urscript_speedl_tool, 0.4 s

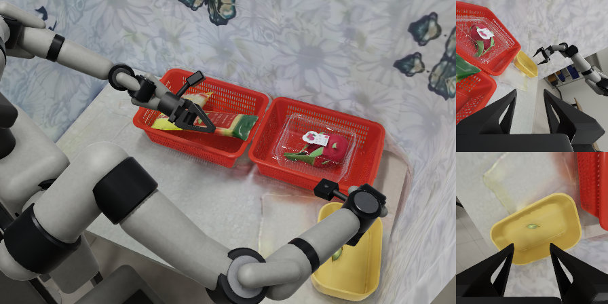R 281 964 519, -8 99 7, 65 0 76, 64. L -42 866 750, 86 26 -44, -11 -75 -66, 49. Camera 1101, 0 79 61, 100 0 0

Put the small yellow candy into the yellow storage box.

speedl(in_tool([-0.001, 0.002, -0.013, -0.02, 0.00, 0.00]), a=5) # right
rq_move(72) # right
speedl(in_tool([0.000, 0.000, 0.000, 0.00, 0.00, 0.00]), a=5) # left
rq_move(114) # left
